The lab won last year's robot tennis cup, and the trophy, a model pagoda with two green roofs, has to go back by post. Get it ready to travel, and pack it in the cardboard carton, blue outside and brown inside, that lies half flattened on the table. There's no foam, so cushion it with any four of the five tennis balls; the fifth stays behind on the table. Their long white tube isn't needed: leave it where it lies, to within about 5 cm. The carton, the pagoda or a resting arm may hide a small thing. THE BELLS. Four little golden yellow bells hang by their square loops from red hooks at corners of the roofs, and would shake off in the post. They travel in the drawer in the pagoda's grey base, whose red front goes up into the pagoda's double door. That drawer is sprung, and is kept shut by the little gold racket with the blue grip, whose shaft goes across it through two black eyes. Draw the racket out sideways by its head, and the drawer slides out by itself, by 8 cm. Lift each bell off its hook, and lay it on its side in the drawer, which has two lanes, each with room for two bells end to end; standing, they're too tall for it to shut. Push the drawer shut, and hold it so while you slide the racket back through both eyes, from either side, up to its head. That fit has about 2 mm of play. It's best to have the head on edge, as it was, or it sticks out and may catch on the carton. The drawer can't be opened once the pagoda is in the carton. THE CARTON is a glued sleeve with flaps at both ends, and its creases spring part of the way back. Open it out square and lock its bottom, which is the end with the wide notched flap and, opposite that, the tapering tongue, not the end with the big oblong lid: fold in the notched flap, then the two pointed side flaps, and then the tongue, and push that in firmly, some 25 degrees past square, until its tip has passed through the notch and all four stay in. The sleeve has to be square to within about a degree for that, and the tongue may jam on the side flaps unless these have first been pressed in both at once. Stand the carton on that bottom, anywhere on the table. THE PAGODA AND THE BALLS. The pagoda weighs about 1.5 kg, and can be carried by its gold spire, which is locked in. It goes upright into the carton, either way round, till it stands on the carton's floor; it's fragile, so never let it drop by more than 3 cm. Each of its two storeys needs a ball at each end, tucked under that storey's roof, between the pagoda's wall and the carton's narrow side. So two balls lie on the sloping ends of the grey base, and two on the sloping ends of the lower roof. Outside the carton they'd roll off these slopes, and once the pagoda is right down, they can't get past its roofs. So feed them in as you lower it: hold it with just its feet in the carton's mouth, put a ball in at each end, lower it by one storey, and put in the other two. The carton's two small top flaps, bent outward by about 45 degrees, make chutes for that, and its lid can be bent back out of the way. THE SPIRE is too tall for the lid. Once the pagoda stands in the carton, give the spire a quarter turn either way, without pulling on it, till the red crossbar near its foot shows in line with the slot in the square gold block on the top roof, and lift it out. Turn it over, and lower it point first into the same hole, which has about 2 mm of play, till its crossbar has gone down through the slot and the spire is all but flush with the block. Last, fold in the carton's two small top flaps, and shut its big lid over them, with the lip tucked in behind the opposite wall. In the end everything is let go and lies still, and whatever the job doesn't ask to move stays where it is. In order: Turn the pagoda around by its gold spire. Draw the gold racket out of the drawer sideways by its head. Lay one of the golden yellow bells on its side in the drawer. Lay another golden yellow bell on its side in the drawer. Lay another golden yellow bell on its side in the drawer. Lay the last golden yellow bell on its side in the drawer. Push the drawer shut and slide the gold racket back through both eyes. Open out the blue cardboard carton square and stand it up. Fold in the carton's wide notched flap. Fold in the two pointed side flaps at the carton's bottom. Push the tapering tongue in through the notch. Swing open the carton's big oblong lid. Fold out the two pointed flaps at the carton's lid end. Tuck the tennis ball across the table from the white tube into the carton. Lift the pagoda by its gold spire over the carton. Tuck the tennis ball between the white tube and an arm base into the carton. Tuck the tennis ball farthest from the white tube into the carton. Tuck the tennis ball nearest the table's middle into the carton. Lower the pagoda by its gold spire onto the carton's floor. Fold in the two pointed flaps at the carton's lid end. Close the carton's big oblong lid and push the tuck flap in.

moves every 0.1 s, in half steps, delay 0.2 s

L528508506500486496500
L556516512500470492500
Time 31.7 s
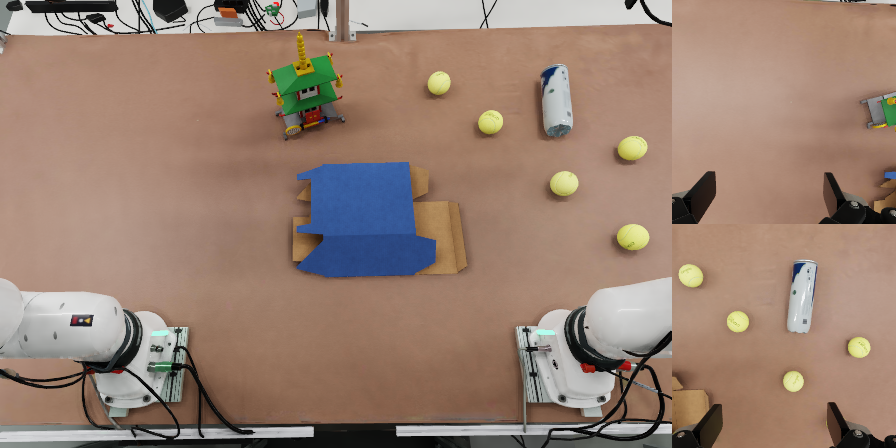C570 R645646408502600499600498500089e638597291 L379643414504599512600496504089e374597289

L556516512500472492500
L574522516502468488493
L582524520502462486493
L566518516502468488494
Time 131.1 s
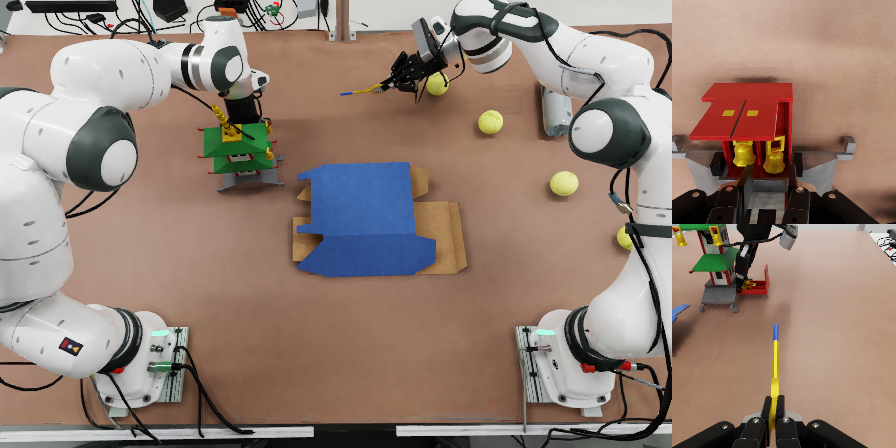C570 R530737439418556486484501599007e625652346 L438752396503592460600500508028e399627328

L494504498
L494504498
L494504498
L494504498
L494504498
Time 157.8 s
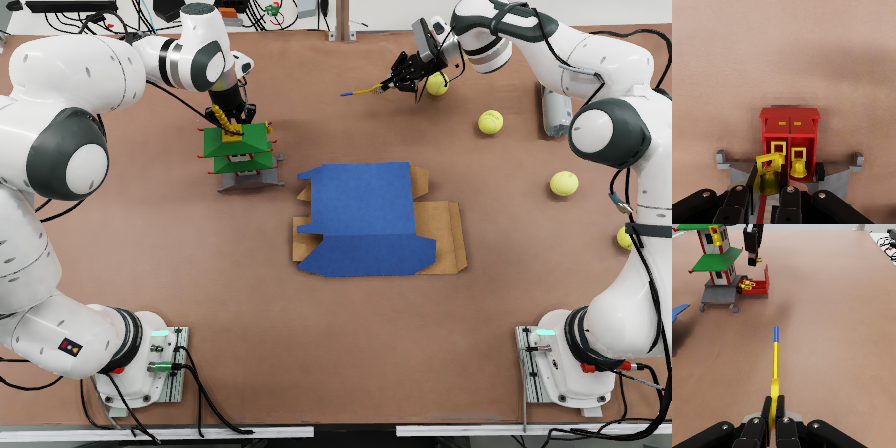C570 R530737439418556486484501599007e625652346 L430743404500598480600501509021e396617320

L506538514504500496490
L508530514506500496490
L508526514506500496490
L510526514504500496490
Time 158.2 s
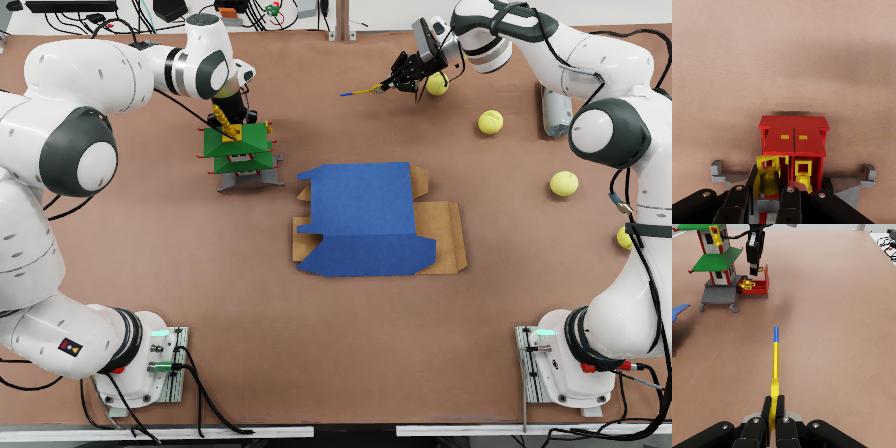C570 R530737439418556486484501599007e625652346 L429749404500598479600502509021e397619323

L510522512
L510524512
L510524514504500496490
L510522514504500494490
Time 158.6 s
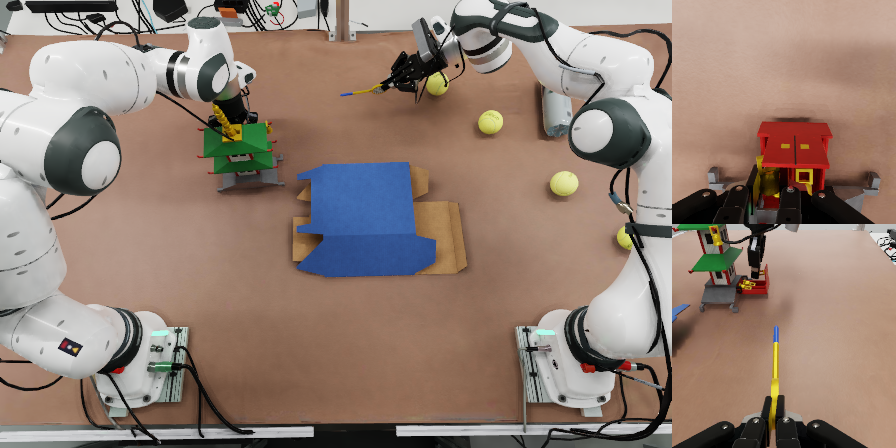C570 R530737439418556486484501599007e625652346 L429752405499598479600503509021e397620324

L510518512504500494490
L510514512504500494490
L510510510504500494490
L512508510504500496490
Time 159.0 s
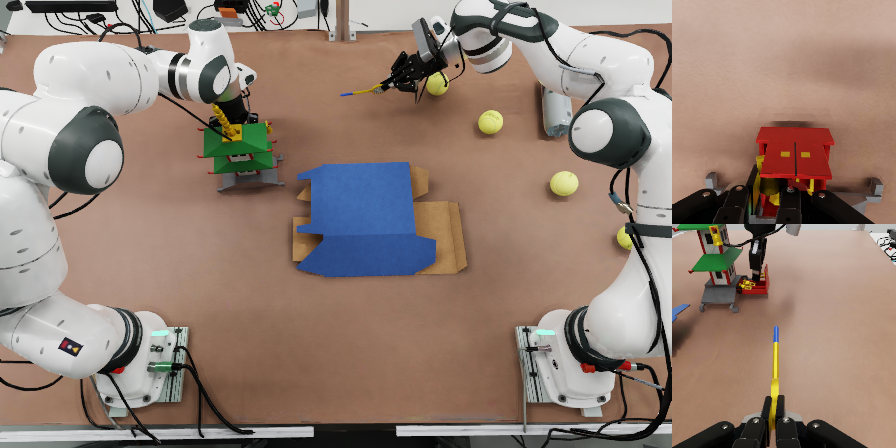C570 R530737439418556486484501599007e625652346 L429753405499598480600503509021e397621325

L512508510504500496490
L510508506
L508508504
L504504502
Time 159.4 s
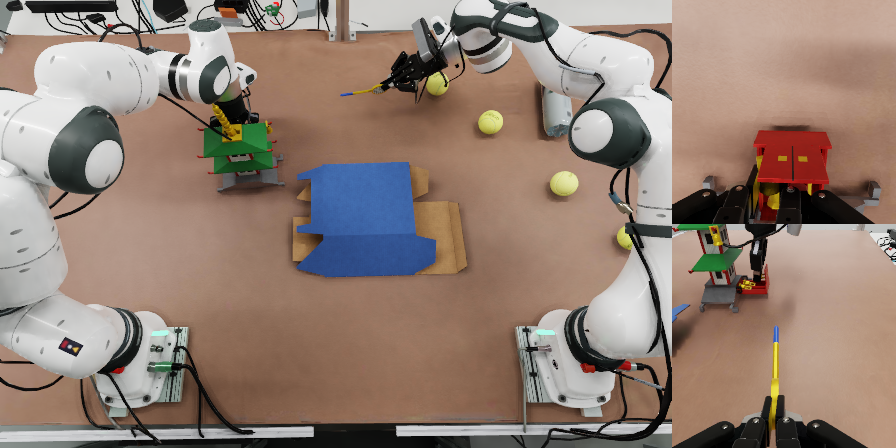C570 R530737439418556486484501599007e625652346 L429754406500598481600502509021e397622325

hold
hold
hold
hold
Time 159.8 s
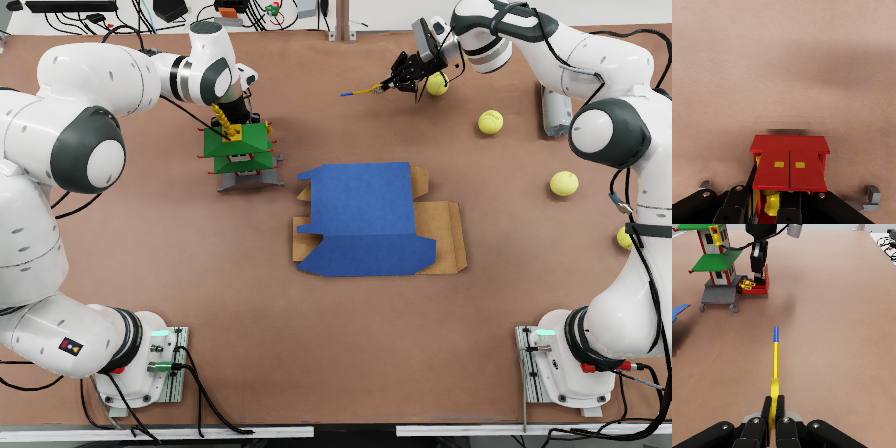C570 R530737439418556486484501599007e625652346 L430755406500598482600501510021e397622325

hold
hold
hold
hold
hold
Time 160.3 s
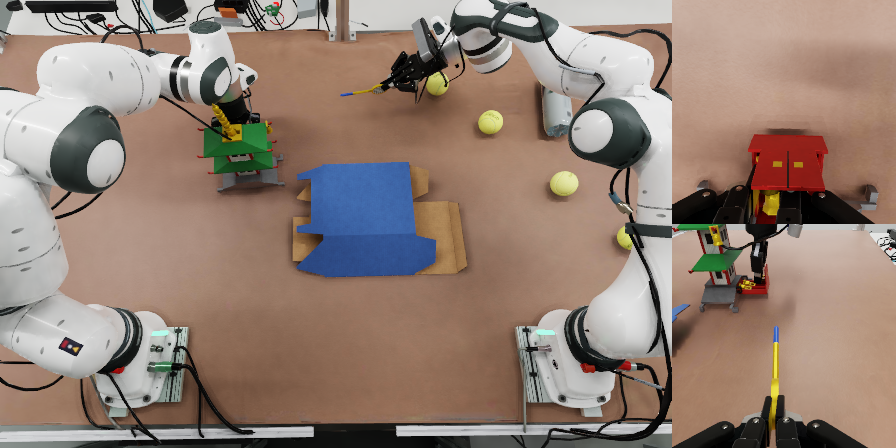C570 R530737439418556486484501599007e625652346 L430755406501598481600501510021e397622325

L500498500500500500514
hold
hold
L498500498500500500496
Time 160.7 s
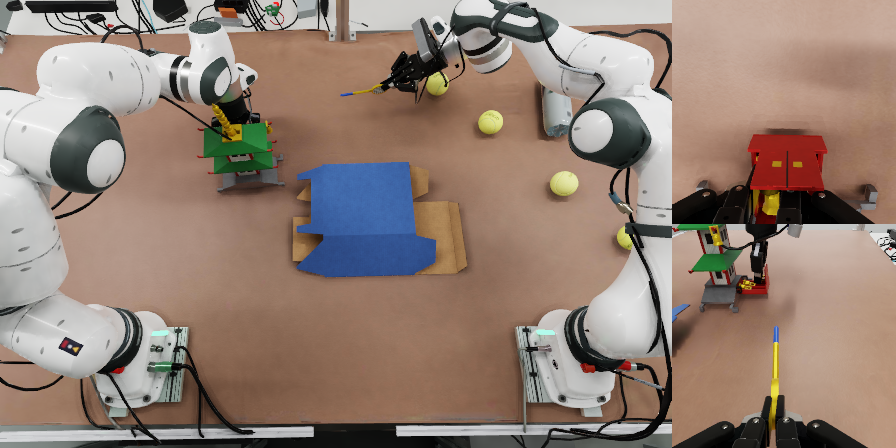C570 R530737439418556486484501599007e625652346 L430755407501598481600500510024e397622325

L498502496498500500490
L498502494498500500491
L498502494
L498502494
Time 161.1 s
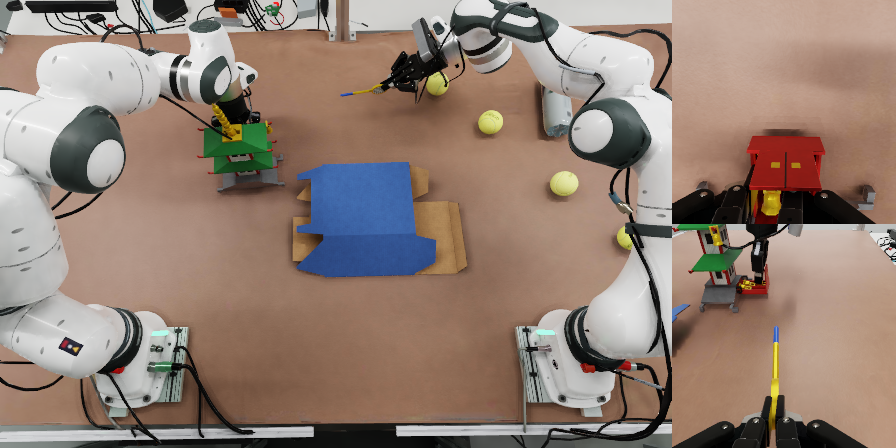C570 R530737439418556486484501599007e625652346 L430754407502598482600500510024e397622325

L498502494
L498502494
L498502494
L498502496
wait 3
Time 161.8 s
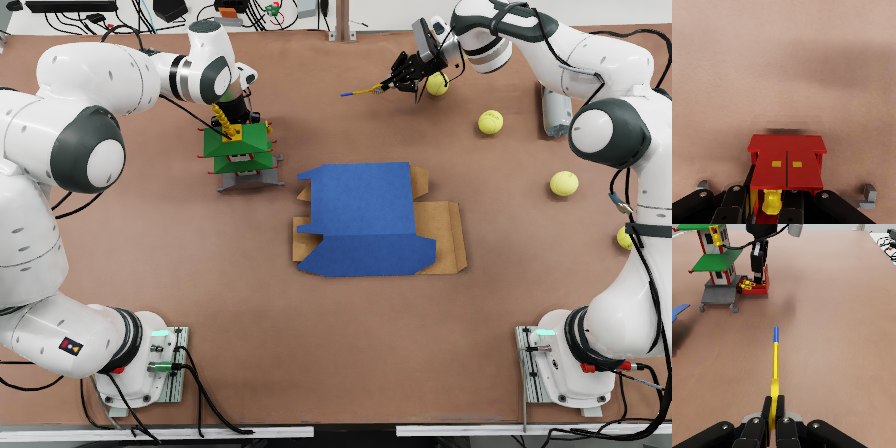C570 R530737439418556486484501599007e625652346 L430755406502598481600500510024e397622325

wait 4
L500480496
L502458492
L502420492
L502384492500500502500
L496350508500494512500
L490334522500488522500
L486330538502482538500
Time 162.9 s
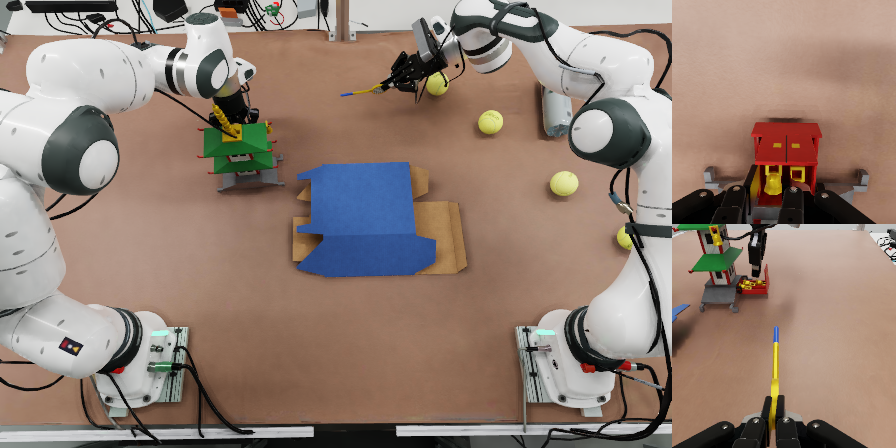C570 R530737439418556486484501599007e625652346 L431747406502598479600500509024e396619323

L484334550504480548500
L496346550508478556505
L506358550512476558505
L516378548518476560506
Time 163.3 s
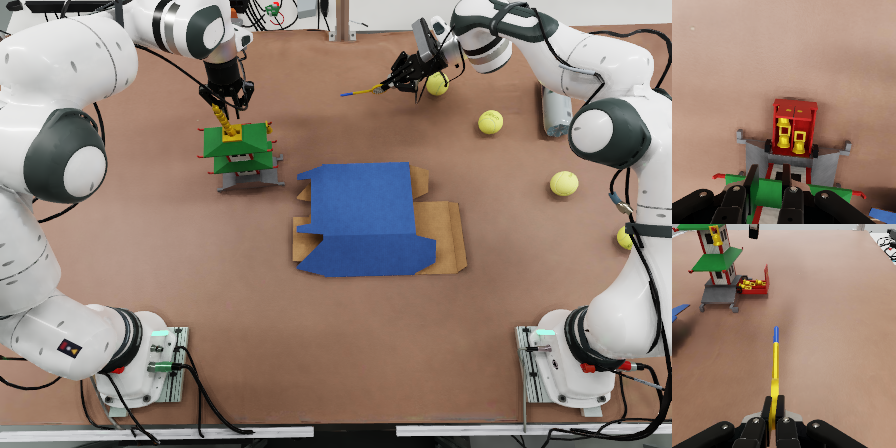C570 R530737439418556486484501599007e625652346 L430722408492597476598512516024e396616319

L526396548522476560500
L534416542528476560500
L540426536532476560500
L546438528538476558500
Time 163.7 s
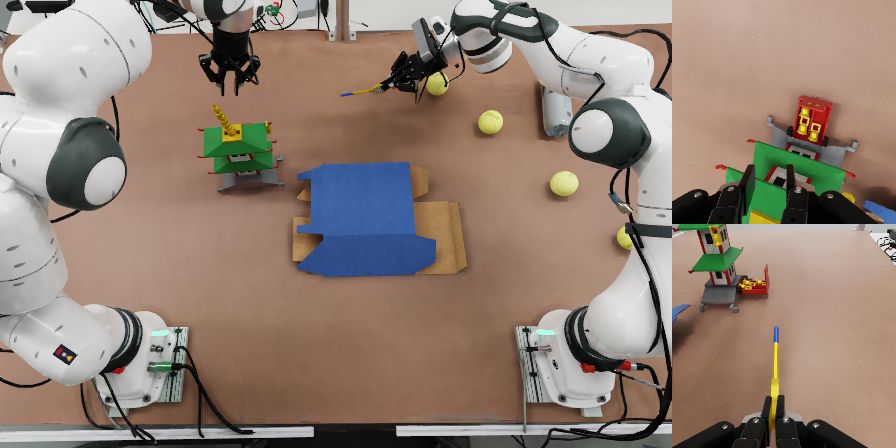C570 R530737439418556486484501599007e625652346 L434702410472593478591533526030e403619319

L550442520542476556500
L554452514548478552500
L556458510550480550500
L556470504554482546506
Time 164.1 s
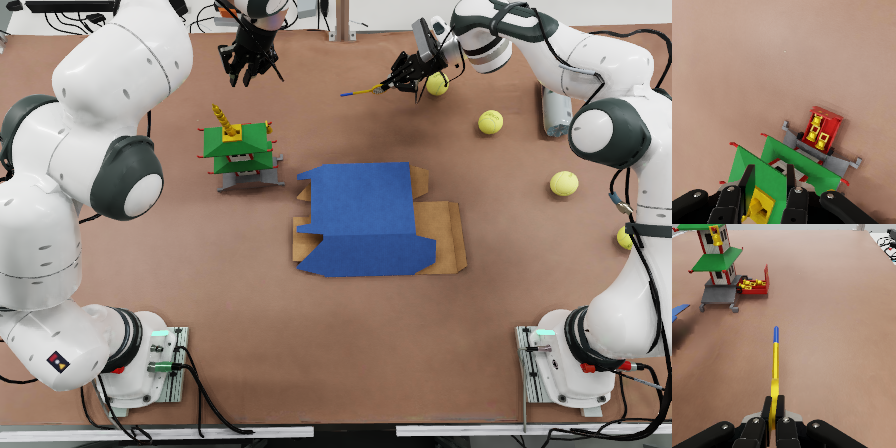C570 R530737439418556486484501599007e625652346 L442694409452587485578549539030e413626319

L554476500556482544506
L552486496558484542507
L550492492560484540500
L548502490562486536500
